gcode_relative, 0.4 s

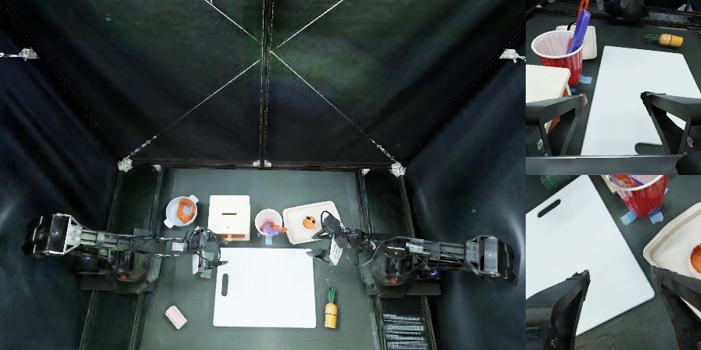R 55 -178 140, 9 77 -64, 87 -37 -32, 60. L 26 122 144, 4 -91 -41, -99 -8 7, 60. Camera -207 5 1233, 44 -1 -90, 1 -100 1

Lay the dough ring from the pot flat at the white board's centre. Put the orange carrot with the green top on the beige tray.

T1 G91 G1 X-97.3 Y-22.8 Z-29.3 A-18.2 B-7.6 C41.4 S59.8
T2 G91 G1 X80.3 Y54.2 Z13.6 A14.5 B10.1 C26.0 S46.1
